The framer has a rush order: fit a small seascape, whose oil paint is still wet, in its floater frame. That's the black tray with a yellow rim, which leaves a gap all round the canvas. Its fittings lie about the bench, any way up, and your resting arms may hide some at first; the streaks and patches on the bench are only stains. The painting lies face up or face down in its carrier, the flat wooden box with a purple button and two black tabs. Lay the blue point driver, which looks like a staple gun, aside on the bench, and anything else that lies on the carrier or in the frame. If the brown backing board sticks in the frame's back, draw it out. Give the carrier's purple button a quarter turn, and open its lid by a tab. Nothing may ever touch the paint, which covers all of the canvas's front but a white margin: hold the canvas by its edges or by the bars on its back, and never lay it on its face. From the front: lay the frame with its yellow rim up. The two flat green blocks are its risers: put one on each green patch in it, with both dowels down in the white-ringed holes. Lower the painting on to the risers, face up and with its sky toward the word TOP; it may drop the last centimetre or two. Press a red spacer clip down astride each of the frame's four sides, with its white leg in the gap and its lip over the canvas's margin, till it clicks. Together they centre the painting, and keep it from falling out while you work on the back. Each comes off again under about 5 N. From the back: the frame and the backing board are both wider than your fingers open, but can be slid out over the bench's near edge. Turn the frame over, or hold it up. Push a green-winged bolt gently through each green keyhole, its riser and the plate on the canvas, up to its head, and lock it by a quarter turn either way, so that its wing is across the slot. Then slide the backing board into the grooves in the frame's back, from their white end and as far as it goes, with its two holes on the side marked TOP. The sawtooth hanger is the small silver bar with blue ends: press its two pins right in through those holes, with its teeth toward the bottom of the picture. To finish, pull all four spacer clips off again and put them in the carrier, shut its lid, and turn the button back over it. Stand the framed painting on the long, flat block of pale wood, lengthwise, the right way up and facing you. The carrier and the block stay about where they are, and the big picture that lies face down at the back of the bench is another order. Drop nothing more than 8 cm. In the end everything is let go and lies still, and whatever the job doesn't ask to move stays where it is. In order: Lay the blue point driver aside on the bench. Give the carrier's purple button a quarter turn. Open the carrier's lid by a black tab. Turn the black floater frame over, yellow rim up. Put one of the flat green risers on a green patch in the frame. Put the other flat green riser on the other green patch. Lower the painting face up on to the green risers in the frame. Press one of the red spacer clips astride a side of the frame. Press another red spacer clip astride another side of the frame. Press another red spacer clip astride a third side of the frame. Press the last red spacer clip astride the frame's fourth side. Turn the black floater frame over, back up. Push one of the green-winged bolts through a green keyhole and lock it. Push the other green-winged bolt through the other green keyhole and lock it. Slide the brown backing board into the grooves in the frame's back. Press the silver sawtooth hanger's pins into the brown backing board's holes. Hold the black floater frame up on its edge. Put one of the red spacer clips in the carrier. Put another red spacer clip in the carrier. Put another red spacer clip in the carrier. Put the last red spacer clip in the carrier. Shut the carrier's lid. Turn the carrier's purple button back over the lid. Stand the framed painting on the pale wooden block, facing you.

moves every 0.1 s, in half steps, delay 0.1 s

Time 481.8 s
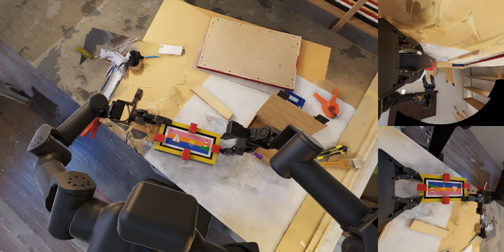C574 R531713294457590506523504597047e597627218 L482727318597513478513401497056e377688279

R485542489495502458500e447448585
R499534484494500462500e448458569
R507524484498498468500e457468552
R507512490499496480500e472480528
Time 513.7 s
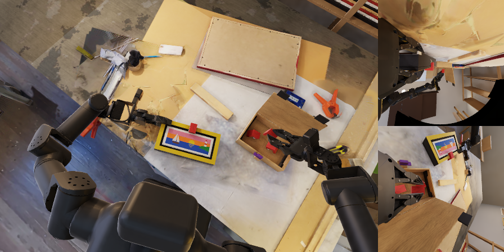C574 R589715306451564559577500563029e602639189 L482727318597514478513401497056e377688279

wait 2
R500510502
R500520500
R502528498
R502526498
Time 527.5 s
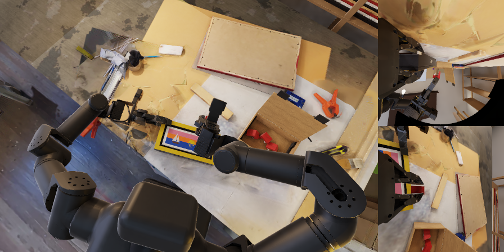C574 R531709321515581557592509463029e583621240 L482727318597514478513401497057e377688279

R766498500517548477490e564508406
R763504464513548479490e560514397
R744510439511544483490e552520395
R707518422509540487490e542526402
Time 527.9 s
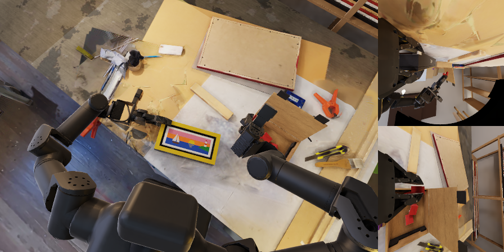C574 R584710317546569556576502436029e594623222 L482727318597514478513401497057e377688279

R663522420507534490490e531528416
R614522431504524492490e520524435
R567514454502514496490e510516461
R525504481500506498490e505506482
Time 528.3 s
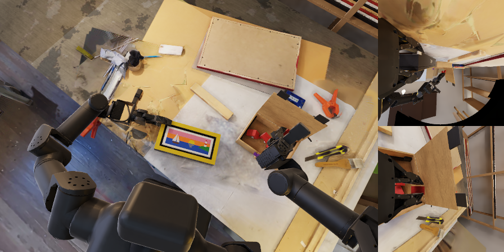C574 R608713304558565549564500424029e600628209 L482727318597514478513401497057e377688279

R506496498
hold
hold
hold
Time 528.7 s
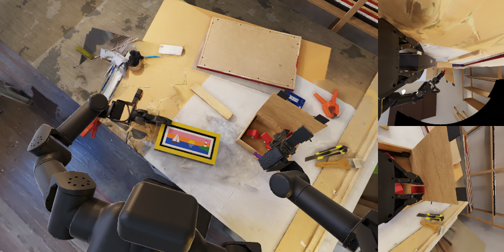C574 R610714303560564548563500423029e600629207 L482727318597514478513401497057e377688279

R500510502
R500522502
R500526500
R500524500
R500520502
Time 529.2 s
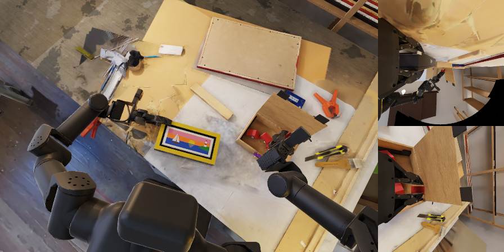C574 R610718302560564548563500422029e600630209 L482727318597514478513401497057e377688279

R500512502
R500512502
R500514502
R498518500
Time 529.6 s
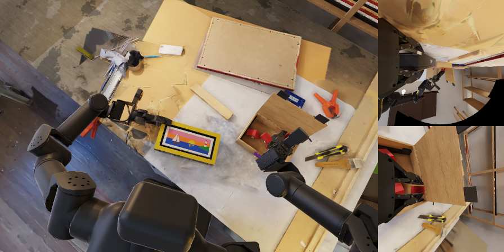C574 R610720303560563549563500422029e600631211 L482727318597514478513401497057e377688279

R498522496
R498526494
R498526492
R499526490
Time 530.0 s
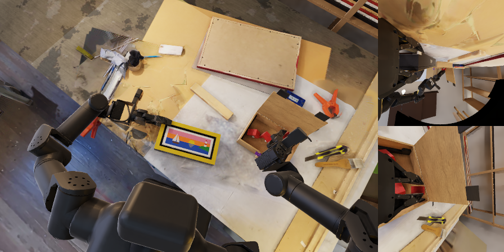C574 R610721304560562550563501423030e600632212 L482727318597514478513401497057e377688279

R499526490
R499526490
R501524488
R501522488
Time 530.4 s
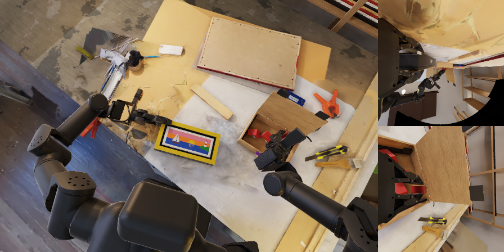C574 R610723304560563550564501423030e600633213 L482727318597514478513401497057e377688279

R503522490
R503522490
R503522490
R503520490
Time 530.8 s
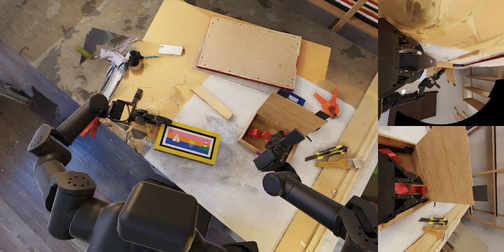C574 R610725304560563550564501423030e600633214 L482727318597514478513401497057e377688279

R505520490
R505520490
R505520490
R500508498
